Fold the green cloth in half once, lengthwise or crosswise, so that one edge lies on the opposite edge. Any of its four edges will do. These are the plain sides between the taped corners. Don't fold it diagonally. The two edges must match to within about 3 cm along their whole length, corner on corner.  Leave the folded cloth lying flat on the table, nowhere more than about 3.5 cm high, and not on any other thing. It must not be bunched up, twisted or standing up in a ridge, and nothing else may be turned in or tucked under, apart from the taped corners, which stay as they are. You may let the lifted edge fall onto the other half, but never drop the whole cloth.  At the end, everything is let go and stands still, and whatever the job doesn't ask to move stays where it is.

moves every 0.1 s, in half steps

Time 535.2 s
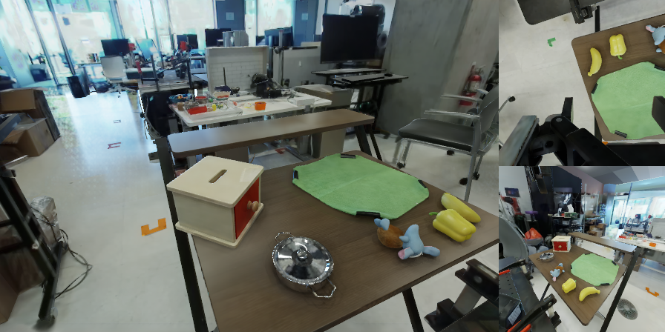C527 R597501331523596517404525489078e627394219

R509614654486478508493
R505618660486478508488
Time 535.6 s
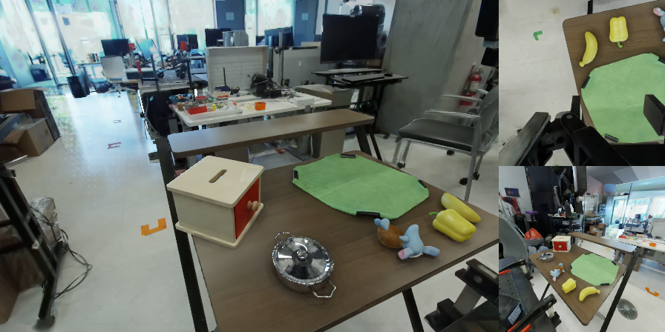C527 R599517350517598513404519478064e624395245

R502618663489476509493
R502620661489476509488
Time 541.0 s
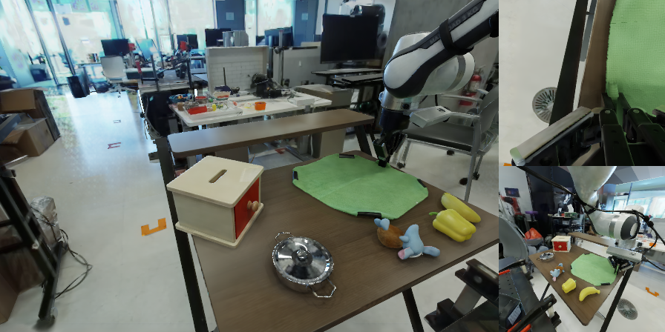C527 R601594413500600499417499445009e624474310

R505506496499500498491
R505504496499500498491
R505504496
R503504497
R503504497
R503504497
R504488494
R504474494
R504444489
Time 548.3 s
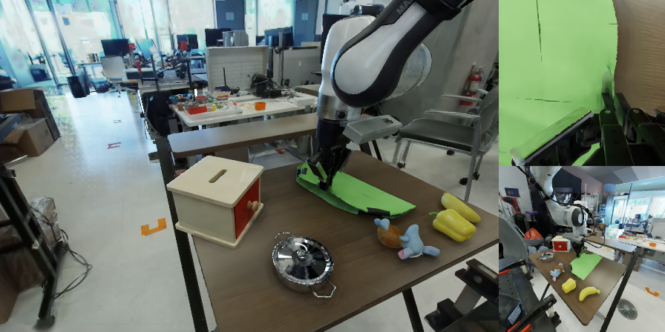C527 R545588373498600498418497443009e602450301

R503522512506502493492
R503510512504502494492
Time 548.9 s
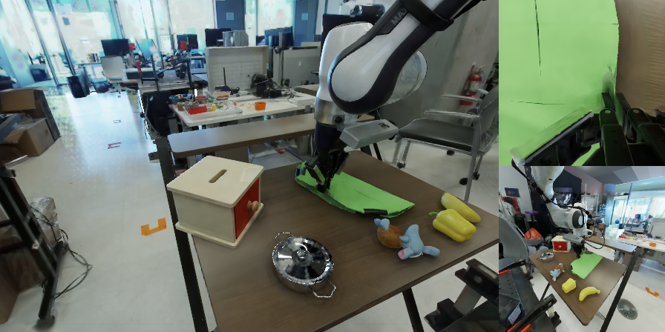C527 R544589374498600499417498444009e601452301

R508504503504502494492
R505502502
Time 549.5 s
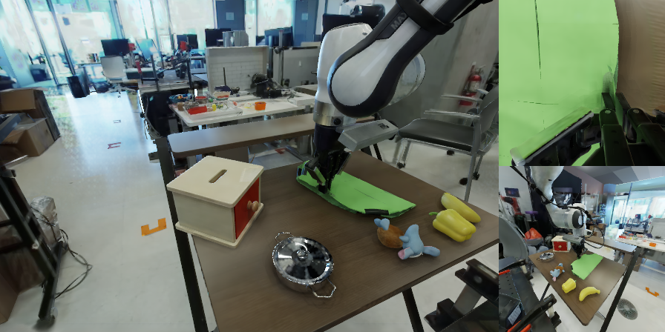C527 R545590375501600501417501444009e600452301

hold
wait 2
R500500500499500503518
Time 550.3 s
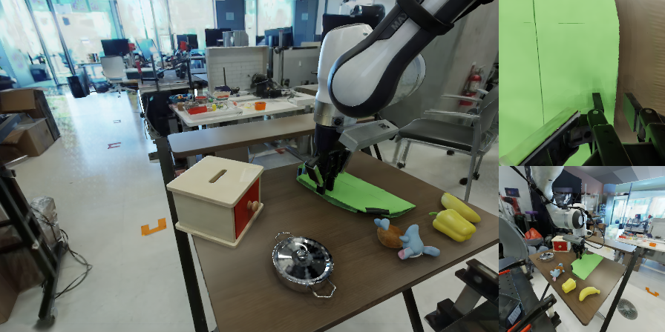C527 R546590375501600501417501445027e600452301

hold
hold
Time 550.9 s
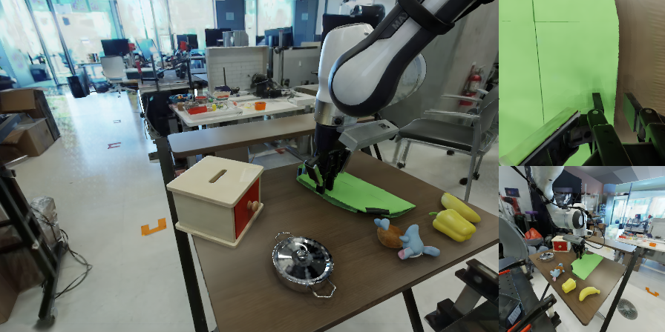C527 R545590375500600501417500445027e601452301

R501478497500498500518
R503456497500498500518
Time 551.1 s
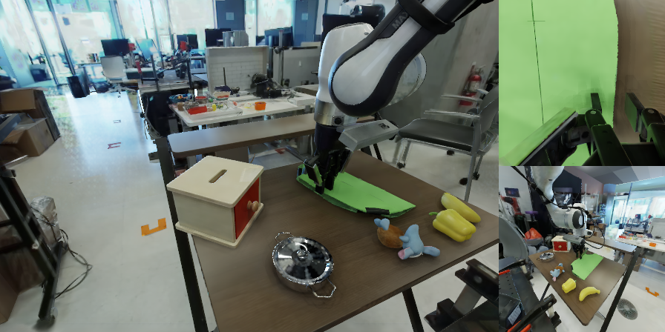C527 R545589375500600500417500445036e601452301

R513414494499498498529
R524374489499498498519
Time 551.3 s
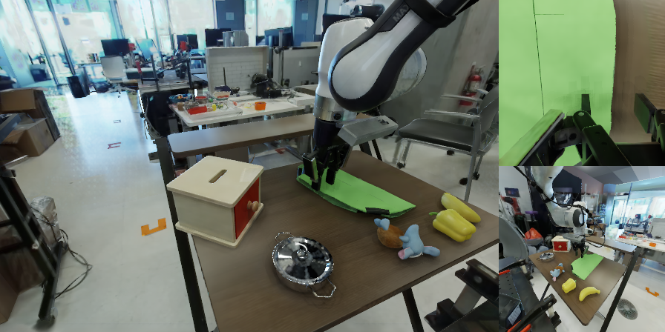C527 R544586377498600502417500445053e602450301

R545348478498498496526
R563334463496498495516
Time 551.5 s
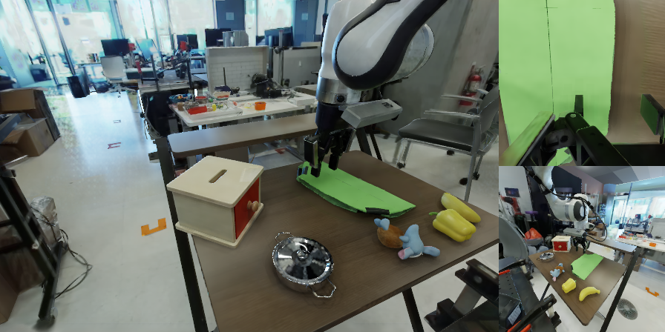C527 R545576378498600503417500445064e604444299

R557374457493500494530
R558396452493500494521
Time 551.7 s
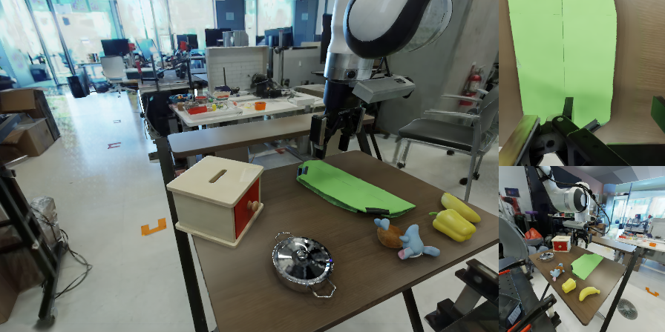C527 R548566378498600503417500445082e607436297

R552414450493500494512
R541442454493498494500
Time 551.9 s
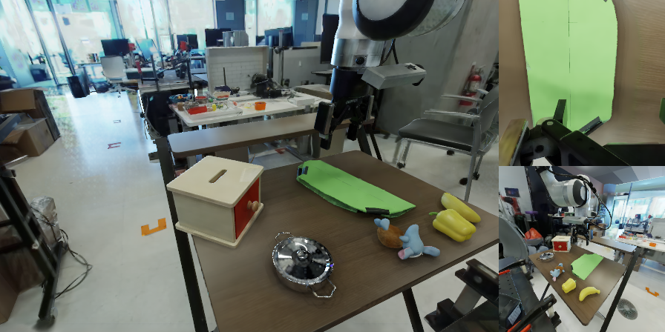C527 R551561377498600503417500445090e609432294

R532460459493498494500
R524476465494500496500
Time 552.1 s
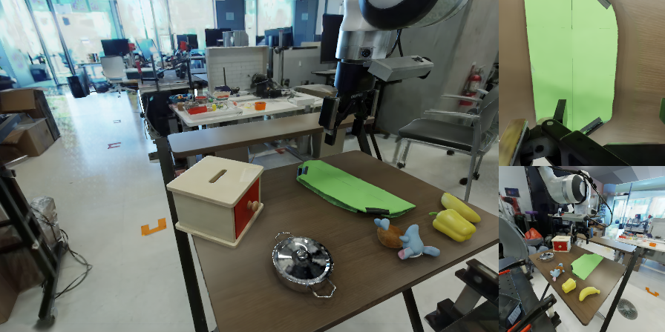C527 R552559375499600503417500444090e609429293

R517484470494500496500
R515488474494500496500
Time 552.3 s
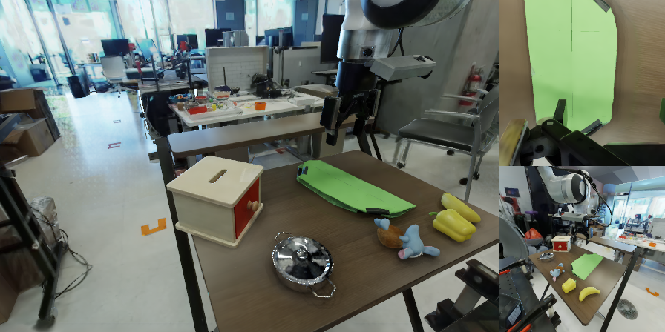C527 R553559375499600502417500444090e610429293

R514486476
R512484482
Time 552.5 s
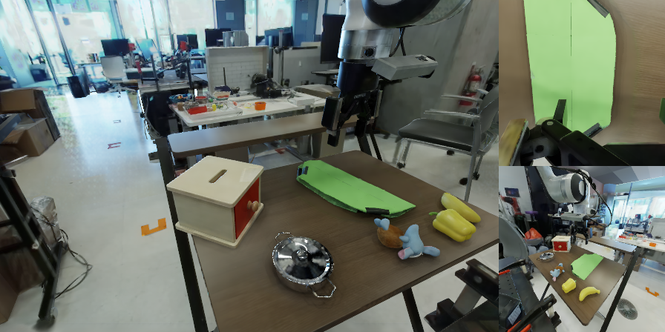C527 R553559373499600501417500444090e610428292

R510486487
R506490493
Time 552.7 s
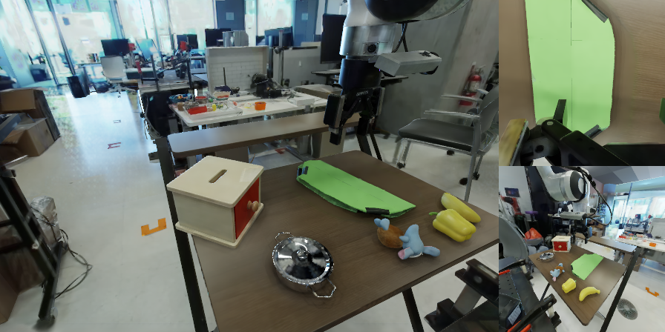C527 R554557372500600500417500444090e610427291

R504496498
hold
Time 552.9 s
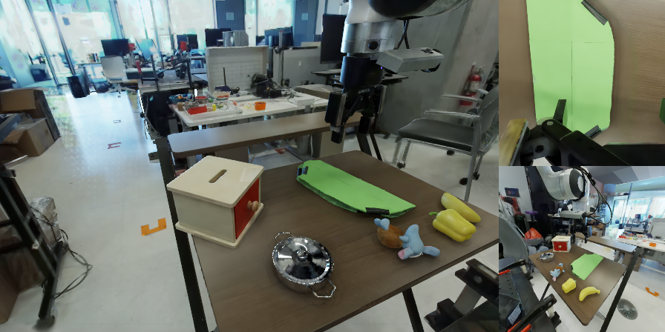C527 R554556372500600500417500444090e610426291

R501506502
R500506504
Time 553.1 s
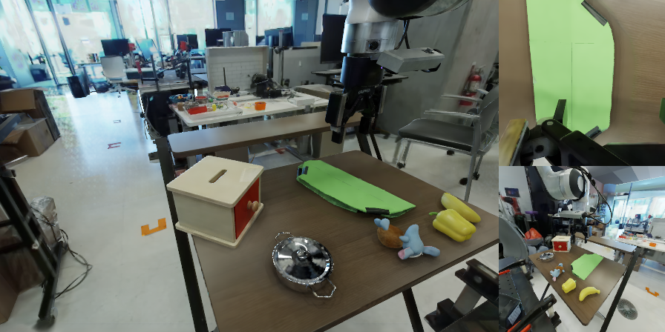C527 R554557371500600500417500444090e610426291

R500506504
R498504505
R498504505
R498504505
R498504505
R498504505
R498504505
R496504506
R495504504
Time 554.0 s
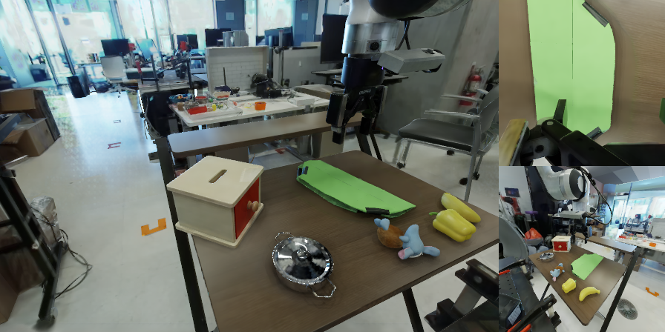C527 R555557371501600500417500444090e610426291

R495502504
R496502506
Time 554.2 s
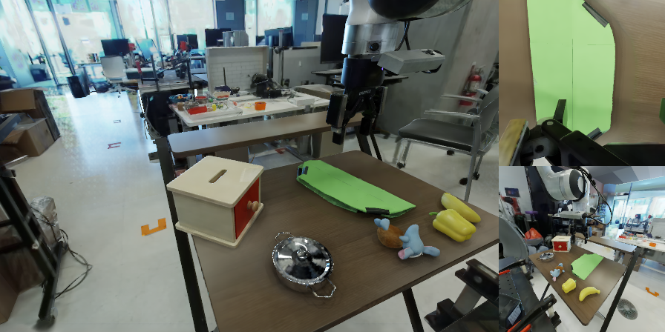C527 R555557371501600499417500444090e610426291

R496500506
R495500504
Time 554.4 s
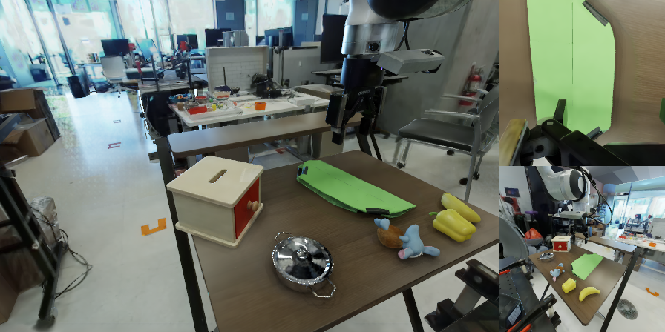C527 R555557372500600500417500444090e610426291

R497500503
hold
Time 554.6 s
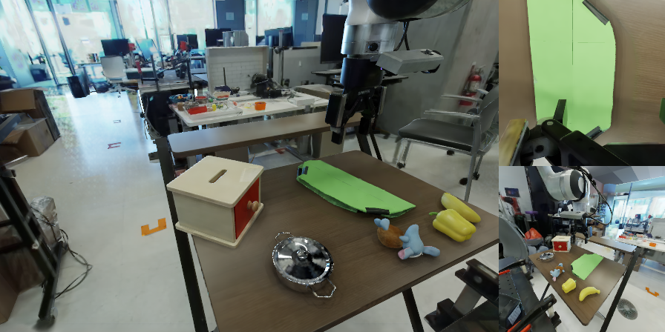C527 R554557372500600500417500444090e610426291

hold
hold
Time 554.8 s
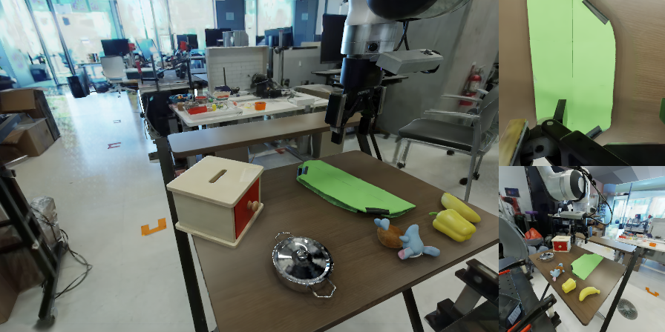C527 R554557372500600500417500444090e610427291

hold
hold
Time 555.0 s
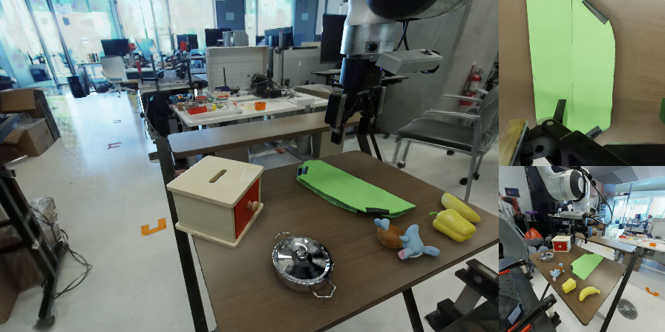C527 R554557372500600500417500444090e610427291

hold
hold
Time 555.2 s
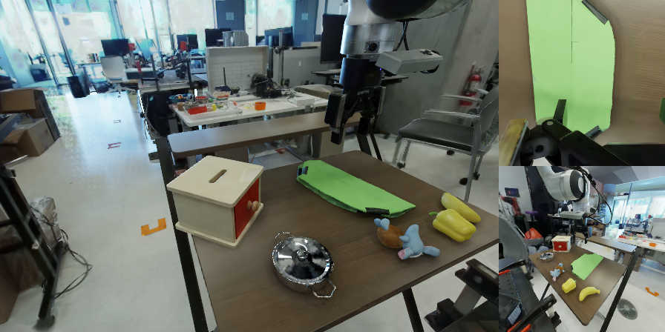C527 R554557372500600500417500444090e610427291

hold
hold
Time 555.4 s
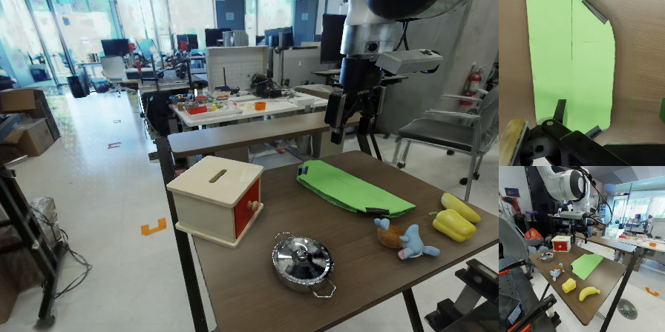C527 R554557372500600500417500444090e610427291

hold
hold
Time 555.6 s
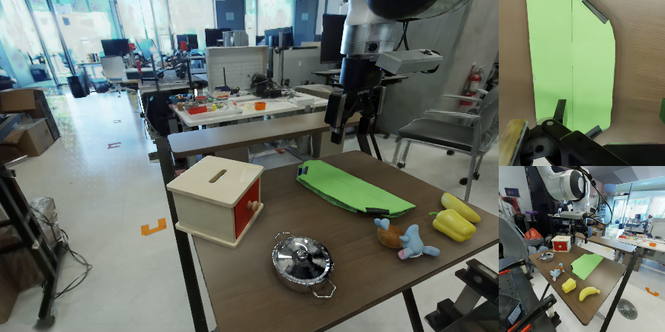C527 R554557372500600500417500444090e610427291

hold
hold
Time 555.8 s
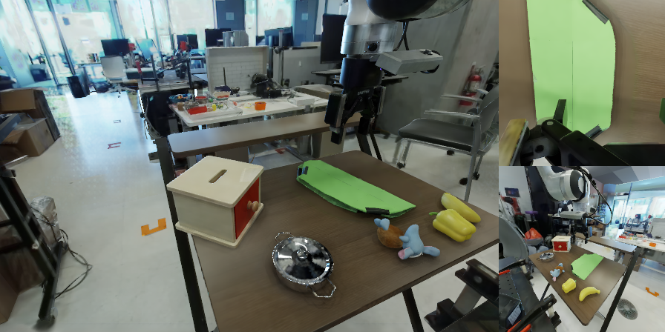C527 R554557372500600500417500444090e610427291

done
